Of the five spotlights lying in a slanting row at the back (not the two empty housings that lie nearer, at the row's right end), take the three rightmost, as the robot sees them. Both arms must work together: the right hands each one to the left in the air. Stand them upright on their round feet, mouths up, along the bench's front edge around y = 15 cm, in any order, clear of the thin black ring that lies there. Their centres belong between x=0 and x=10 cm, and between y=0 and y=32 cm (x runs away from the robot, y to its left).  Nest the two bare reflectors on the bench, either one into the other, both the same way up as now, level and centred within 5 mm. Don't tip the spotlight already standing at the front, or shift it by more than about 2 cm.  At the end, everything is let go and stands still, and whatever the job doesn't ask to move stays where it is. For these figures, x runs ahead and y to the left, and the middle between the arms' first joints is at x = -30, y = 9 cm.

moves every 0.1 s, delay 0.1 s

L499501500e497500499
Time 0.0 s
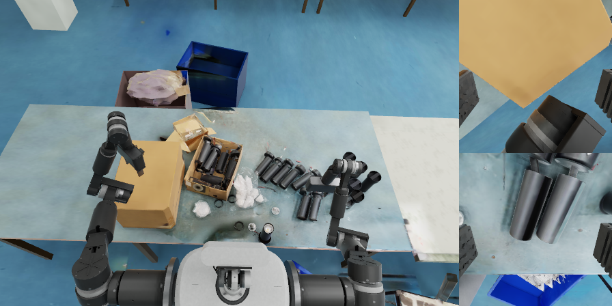C557 R620816391499600500600501495080e630805333 L410753390497600492572497431080e378754368

L497504499499499498500e491501496
L493507497498497496500e481501492
L489509495497495495500e471501487
L486510492496493494500e461499482
L482509490496491492500e454497476
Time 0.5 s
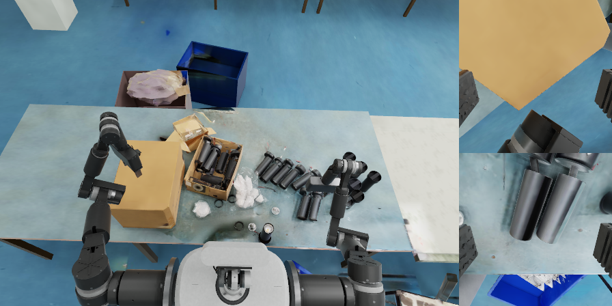C557 R620816391499600500600501495080e630805333 L407755389505599489574489434080e368753364

L479508487495489491500e448494470
L479505484494487490500e444490463
L478501481494486489500e442485456
L479496479494484488500e443480449
L481491479493481487500e446475444
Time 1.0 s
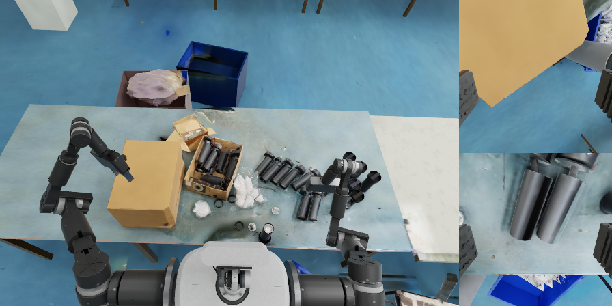C557 R620816391499600500600501495080e630805333 L400756381530594484581466453080e340746345

L482485480493479487500e450469439
L484478481494478487500e455463435
L486472484495477487500e463457432
L488468488495475487500e471453431
L489464492495475488500e480450432
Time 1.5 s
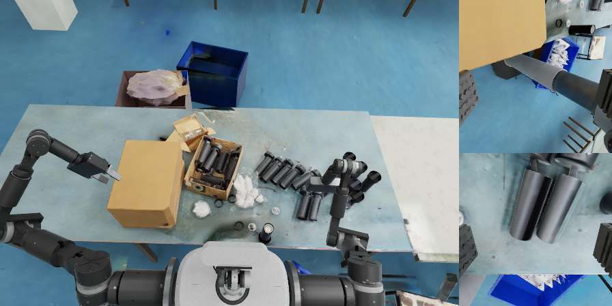C557 R620816391499600500600501495080e630805333 L395740371564577495577436495080e316725310

L490461497496475488500e489447435
L491458502497474489500e497446437
L490459506497474490500e504446442
L490459508499476490500e511448447
L489462511499477492500e516451453
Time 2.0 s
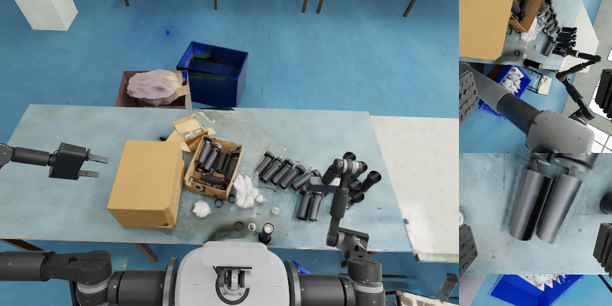C557 R620816391499600500600501495080e630805333 L392715373577559525552420529080e313699279

L489466512499479493500e519455461
L490470511500482494500e520461467
L490474510500484496500e519467473
L491480509501487497500e517474480
L494487507501491498500e513482487
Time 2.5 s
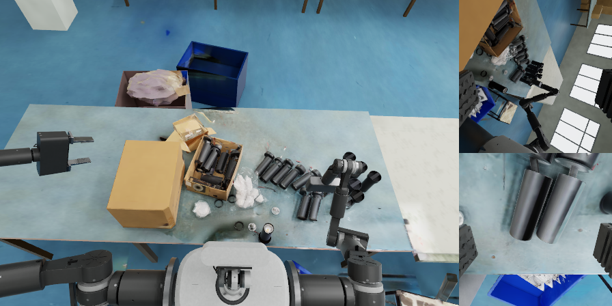C557 R620816391499600500600501495080e630805333 L388697379571549551530414541080e321681261

L496495504499495499500e507490494
L498500502e502496499
L499503501
L499503500
L500503500
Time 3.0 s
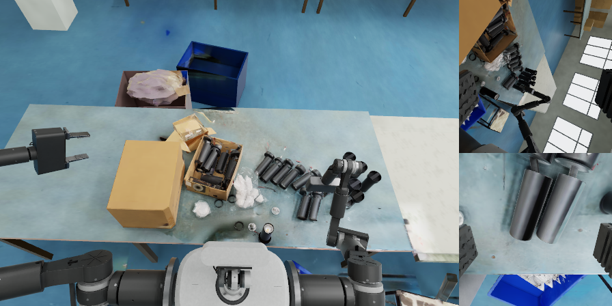C557 R620816391499600500600501495080e630805333 L387695380569549554527414543080e324676258

L500503501
L500503501
L500503501
L499503501
L499503501
L500503501
L500503501
L500503500
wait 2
L498501501e500500501
L495501504500499503500e502496502
L492501507500498506500e506490502
L490502509500497509500e511484504
L488502512499497513500e515478507
